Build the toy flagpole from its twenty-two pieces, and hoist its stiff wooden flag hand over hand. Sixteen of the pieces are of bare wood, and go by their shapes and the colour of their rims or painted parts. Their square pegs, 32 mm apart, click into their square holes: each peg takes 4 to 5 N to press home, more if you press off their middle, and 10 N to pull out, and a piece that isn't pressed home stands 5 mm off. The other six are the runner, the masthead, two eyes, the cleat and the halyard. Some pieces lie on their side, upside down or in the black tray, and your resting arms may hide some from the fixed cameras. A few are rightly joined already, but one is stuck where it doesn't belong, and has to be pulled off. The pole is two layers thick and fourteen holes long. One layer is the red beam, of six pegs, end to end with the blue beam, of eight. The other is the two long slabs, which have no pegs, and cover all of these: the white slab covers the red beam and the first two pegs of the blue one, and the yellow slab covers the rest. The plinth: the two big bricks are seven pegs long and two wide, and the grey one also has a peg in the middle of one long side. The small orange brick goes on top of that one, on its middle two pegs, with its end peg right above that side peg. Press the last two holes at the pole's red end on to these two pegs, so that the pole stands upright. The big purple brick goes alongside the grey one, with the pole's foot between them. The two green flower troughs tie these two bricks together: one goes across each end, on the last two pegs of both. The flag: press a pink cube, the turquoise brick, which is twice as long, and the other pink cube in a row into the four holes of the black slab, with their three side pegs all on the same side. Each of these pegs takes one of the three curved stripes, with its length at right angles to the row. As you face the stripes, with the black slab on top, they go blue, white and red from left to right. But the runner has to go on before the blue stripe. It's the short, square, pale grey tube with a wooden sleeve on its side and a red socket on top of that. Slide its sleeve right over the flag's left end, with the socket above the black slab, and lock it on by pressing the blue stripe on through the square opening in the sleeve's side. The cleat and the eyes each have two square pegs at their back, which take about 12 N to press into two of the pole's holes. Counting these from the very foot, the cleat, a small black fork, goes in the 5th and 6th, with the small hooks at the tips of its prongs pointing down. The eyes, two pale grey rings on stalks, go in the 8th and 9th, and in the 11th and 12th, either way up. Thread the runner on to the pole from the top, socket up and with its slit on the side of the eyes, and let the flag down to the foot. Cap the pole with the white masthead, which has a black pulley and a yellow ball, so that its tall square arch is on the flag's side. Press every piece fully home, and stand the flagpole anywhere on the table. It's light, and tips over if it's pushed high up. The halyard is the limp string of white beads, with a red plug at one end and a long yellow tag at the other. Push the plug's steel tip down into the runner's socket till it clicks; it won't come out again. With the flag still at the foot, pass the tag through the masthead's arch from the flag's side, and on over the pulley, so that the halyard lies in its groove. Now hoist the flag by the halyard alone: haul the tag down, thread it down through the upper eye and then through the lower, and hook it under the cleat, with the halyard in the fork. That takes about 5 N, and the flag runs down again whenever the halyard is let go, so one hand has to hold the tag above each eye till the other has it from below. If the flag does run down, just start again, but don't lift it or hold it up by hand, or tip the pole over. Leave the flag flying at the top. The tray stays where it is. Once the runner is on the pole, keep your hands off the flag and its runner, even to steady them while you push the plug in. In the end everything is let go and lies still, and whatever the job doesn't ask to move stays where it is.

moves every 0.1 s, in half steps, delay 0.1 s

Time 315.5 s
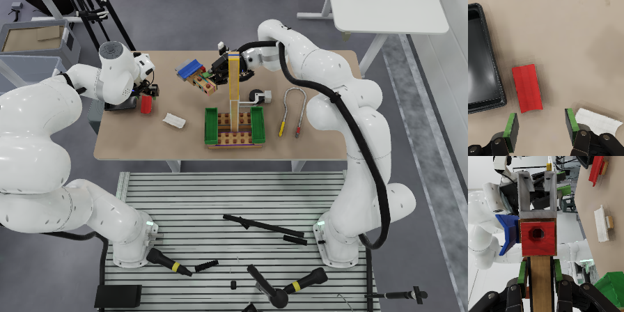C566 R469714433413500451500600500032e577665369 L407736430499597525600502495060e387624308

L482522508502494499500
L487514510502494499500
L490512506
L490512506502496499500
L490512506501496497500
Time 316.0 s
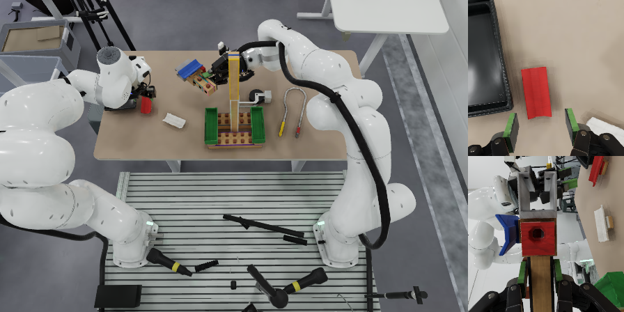C566 R469714433413500451500600500032e577665369 L403741431499596527600501501060e389624311

L489512504501494497500
L490512506
L496506505
L498504504
hold
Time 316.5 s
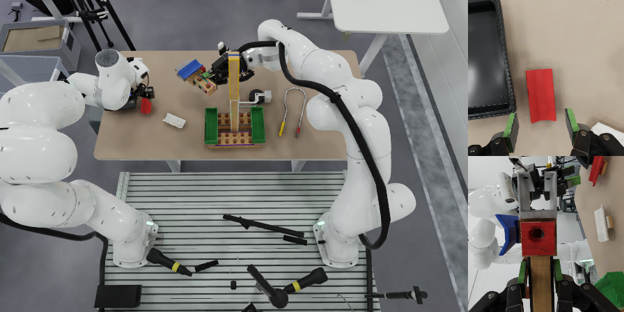C566 R469714433413500451500600500032e577665369 L401743432499596527600500503060e390625313

hold
L499520510500498500500
L499538514500496500500
L498540517
L502528515
L499518510502498499500
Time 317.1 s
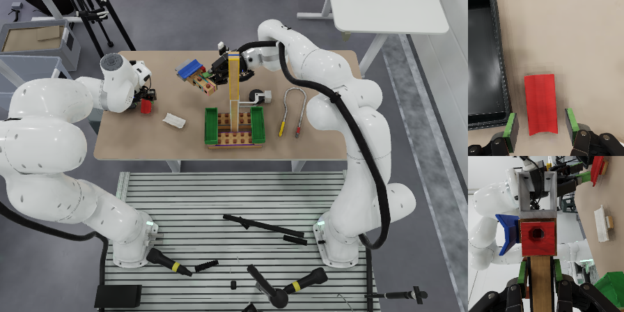C566 R469714433413500451500600500032e577665369 L401750434498596527600500505060e393625319

L498520508
L500520507
L500510504
L499508505
L499512505
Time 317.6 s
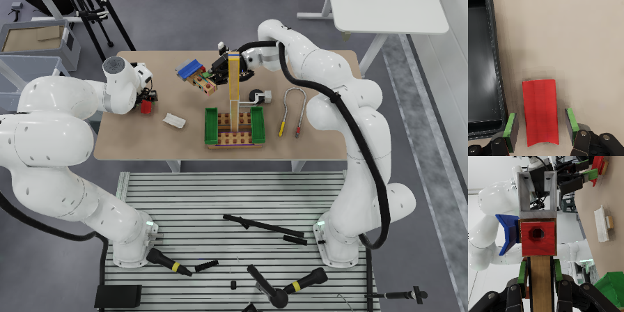C566 R469714433413500451500600500032e577665369 L401753435498596528600500505060e395626322

L500516507
L500514507
L499506505500500500460
L499502503500500500460
L499500503500500500460
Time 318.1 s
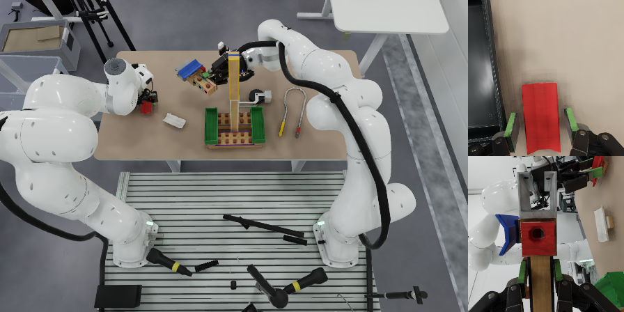C566 R469714433413500451500600500032e577665369 L401756436498596528600500505054e396626325

L499500503500498500460
L498502501500498500460
L498502501498500501460
L499502503498500501460
hold
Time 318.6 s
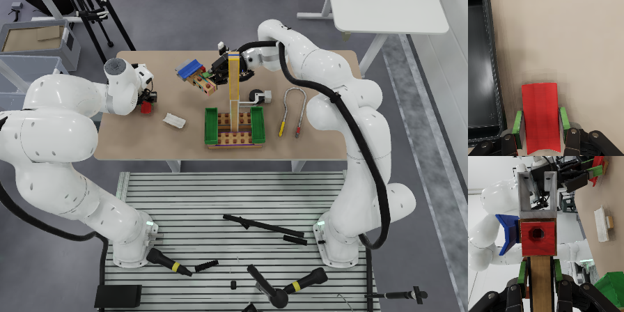C566 R469714433413500451500600500032e577665369 L401756436498596528600500506044e396626325

hold
hold
hold
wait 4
L506456499500502500490
L514410496500504500490
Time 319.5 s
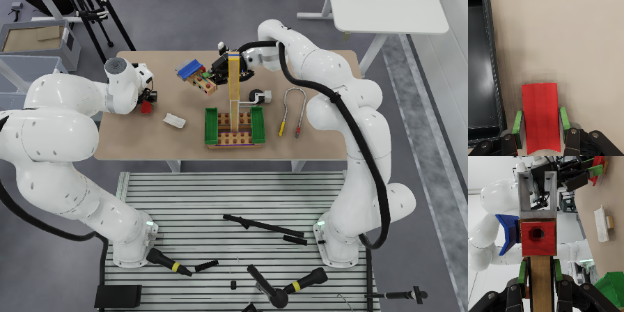C566 R469714433413500451500600500032e577665369 L401755436498596528600500506044e396626324

L535380489500512500490
L550394483498518501490
L562414487498520501490
L559412491497518502490
L553402488497518499490
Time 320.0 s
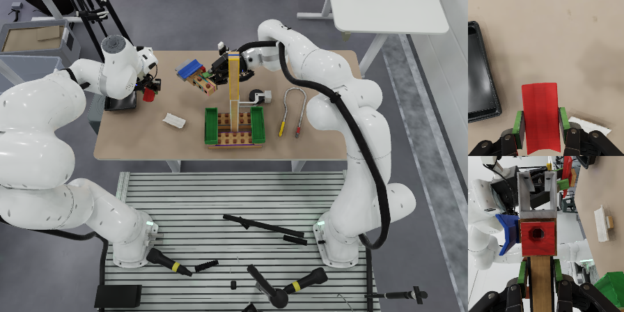C566 R469714433413500451500600500032e577665369 L413730434502596527600501492044e389624310

L556400486497520499490
L557406487500520500490
L557406487498518501490
L561410485498520501490
L564412486497522499490
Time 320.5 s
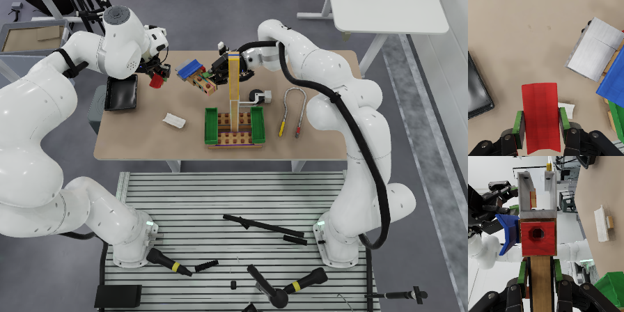C566 R469714433413500451500600500032e577665369 L429705432506597525596501474044e386624304

L566438487499522498490
L560460488500520500490e516498500
L559474491500518500490e520498502
L536480495500512500490
L535486493500514500490
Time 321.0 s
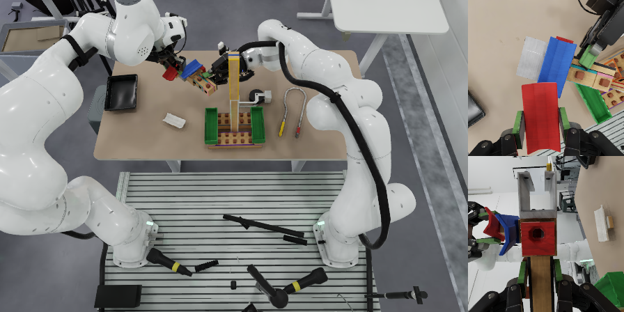C566 R469714433413500451500600500032e577665369 L446693429511597523590500456044e389624305

L550494490502520499490
L574494487502522499490
L544496495502512499490
L537498497502512499490
L546498492502518499490
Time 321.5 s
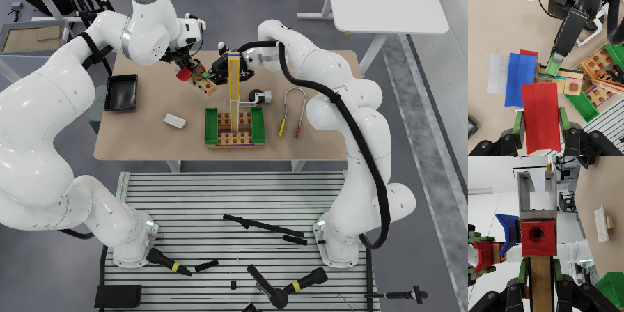C566 R469714433413500451500600500032e577665369 L459692426515597521582500443044e392624308

L562500487502518499490
L546500496502514499490
L525508499502510499490
L517514497502508499490
L517516497
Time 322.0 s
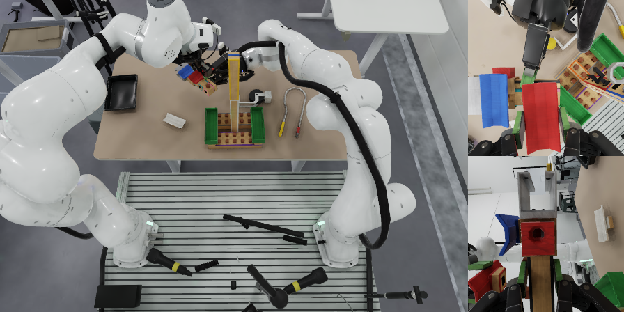C566 R469714433413500451500600500032e577665369 L471694424518596519574500433044e395624310

L512512497502504499490
L506506499
L506506499502504499490
L509506499
L511508498502504499490
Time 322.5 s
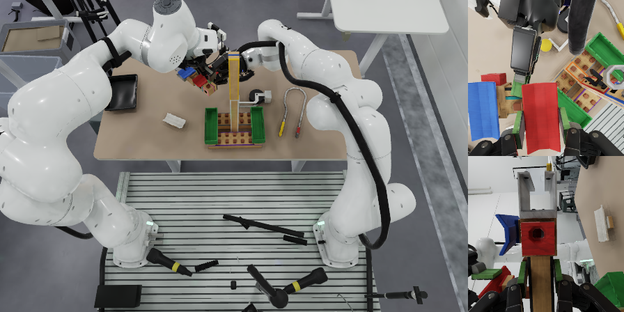C566 R469714433413500451500600500032e577665369 L474698423519596519571500430044e396624311

L509506499
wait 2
L498496501
L498496501
L497496499
L497496499
L497496499
L497496499
L497496499
hold
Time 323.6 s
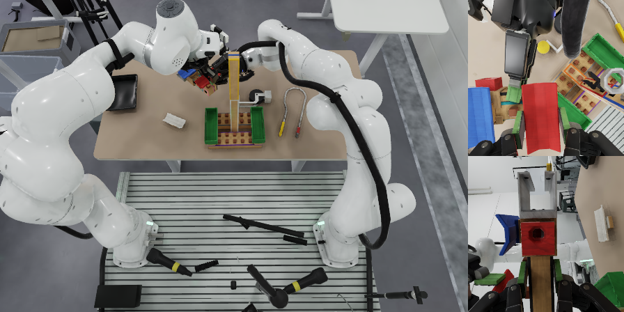C566 R469714433413500451500600500032e577665369 L476699423519596520570500429044e396624312

hold
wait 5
L499508498498502497490
L500516496497502495490
L501518497
L503514501
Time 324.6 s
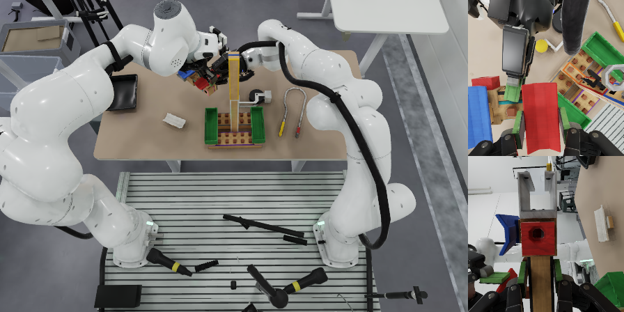C566 R469714433413500451500600500032e577665369 L475701423521596518570498428044e396624311

L504508502
L504506507
L500504504
L497502502
L499500498
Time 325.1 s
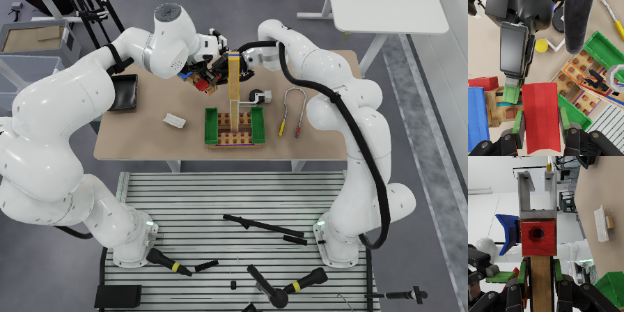C566 R469714433413500451500600500032e577665369 L475703423521596518570498428044e396624312

L500500496
L505500497
L508500498
L508500502
L507502505
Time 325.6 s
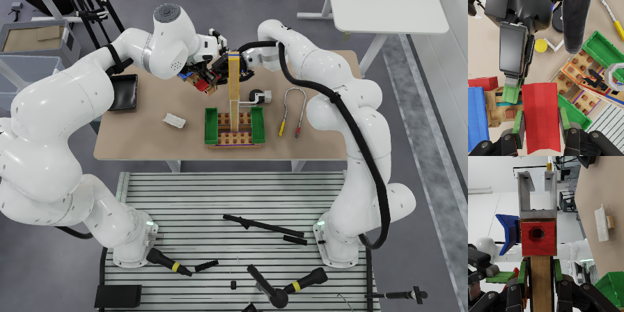C566 R469714433413500450500600500032e577665369 L475703422522596518570498428044e396624311

L504502507
L501500506
L501502502
L502504499
L502510499
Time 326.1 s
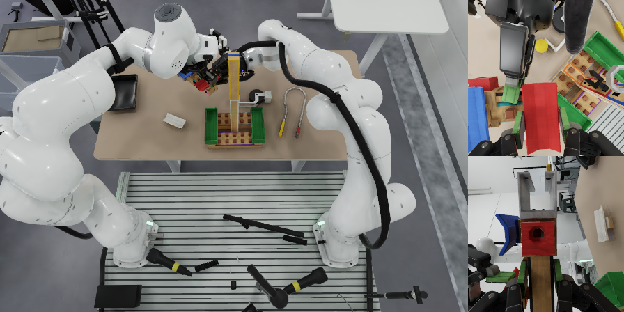C566 R469714433413500451500600500032e577665369 L475703423521596518570498428044e396624312

L503514501
L503516501
L503520501
R500496500 L503520501
L503522501
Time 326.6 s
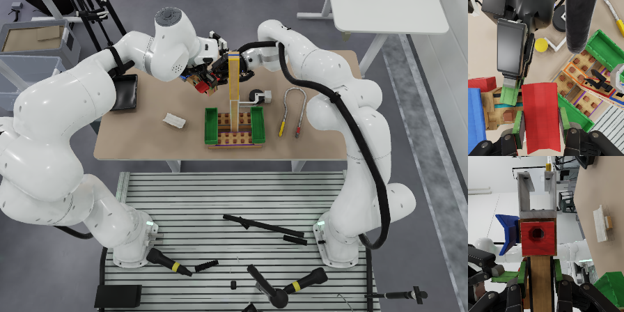C566 R469715433413501451501600500032e577665369 L475706423522596519570498428044e396624312

R498494501 L503520501
R498492501 L503516501
R498490501 L503516501
R497490499 L502504499
R499490498 L502492499
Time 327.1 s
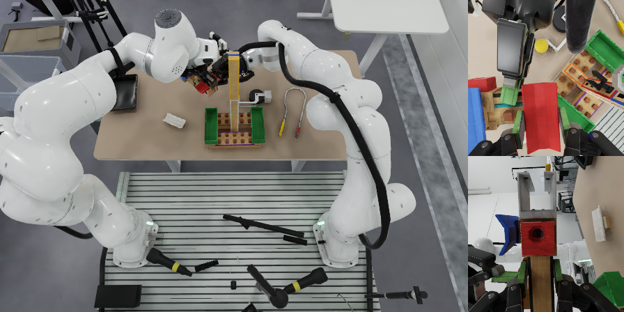C566 R469715433413501451501600500032e577665369 L475706423522596519570498428044e396624312

R499492498 L502494499
hold
R500506500 L503508501
R500506500 L503508501
R499504503 L503506501
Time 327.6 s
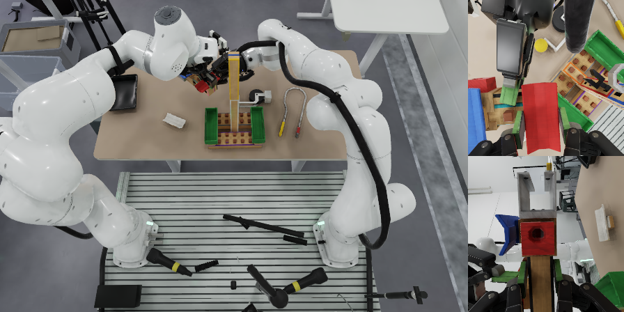C566 R469714433413500450500600499032e577665369 L475705423522596518570498428044e396624311

L503504501
hold
hold
L503502501500500500517
L503502501500500500517
L503502501500500500517
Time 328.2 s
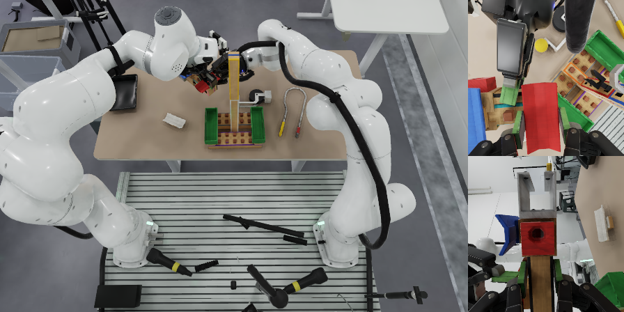C566 R469714433413500451500600500032e577665369 L475705423522596518570498428046e396624312

R502504499 L503500501500500500512
R503508498 L501496502
R503506498
R502504499
R502504499
